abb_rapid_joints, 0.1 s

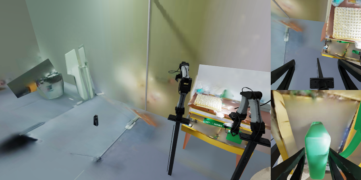R joints 25 123 30 10 8 -54, 223 -230 -137, 16 -8 -98, 97 -18 17, 53. L joints 14 76 99 -84 6 12, 274 359 326, 49 0 -87, 0 -100 0, 98. Camera -1213 213 866, 82 40 -42, 44 -90 0
T_ROB_R: MoveAbsJ [25.4,123.4,29.6,10.4,8.1,-54.4], vmax, fine, tool0;
T_ROB_R: g_MoveTo 52.6;
T_ROB_L: MoveAbsJ [13.7,76.4,99.0,-83.9,6.5,12.2], vmax, fine, tool0;
T_ROB_L: g_MoveTo 98.2;

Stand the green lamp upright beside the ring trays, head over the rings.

T_ROB_R: MoveAbsJ [25.0,125.1,30.4,10.6,8.3,-54.9], vmax, fine, tool0;
T_ROB_R: g_MoveTo 12.6;
